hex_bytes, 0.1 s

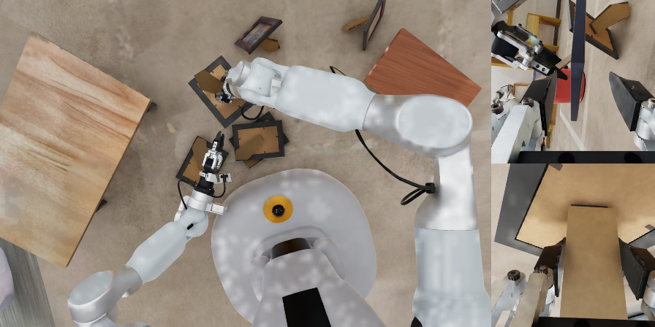R -96 957 34, -41 91 -1, -34 -16 -93, 44. L -92 949 -115, 29 19 94, 13 96 -23, 46. Camera 1162, -1 98 -21, 100 1 0

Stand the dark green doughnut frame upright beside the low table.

800800800800800800FFF7EF7FC8737B18137FC846
